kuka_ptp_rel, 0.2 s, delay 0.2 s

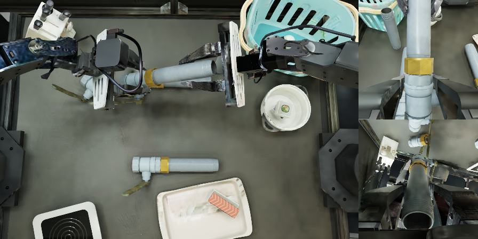R joints -35 -2 32 80 30 65, 189 -25 204, 0 87 -49, -96 -13 -23, 33. L joints 37 -1 35 -75 32 100, 191 58 148, -1 -81 -59, -100 1 1, 37. Camera 15 -5 734, 15 -2 -99, 1 -100 2

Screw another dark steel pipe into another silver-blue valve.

R: PTP_REL {A1 0.22, A2 -0.09, A3 -0.12, A4 -0.11, A5 -0.17, A6 22.21}
R: GRIP(0.0)
L: GRIP(0.0)
